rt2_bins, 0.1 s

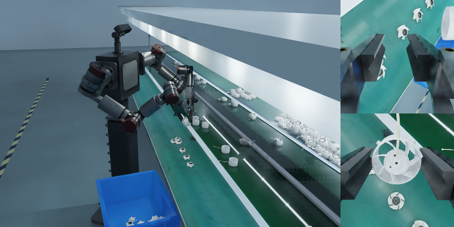R 439 -79 195, 9 64 -76, 99 -14 0, 50. L 425 37 170, 17 -63 -76, -12 -78 62, 25. Camera 934 -1742 871, -32 88 -34, 94 34 0

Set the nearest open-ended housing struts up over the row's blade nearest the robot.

0 128 128 128 128 128 128 118 128 128 128 128 128 128 176
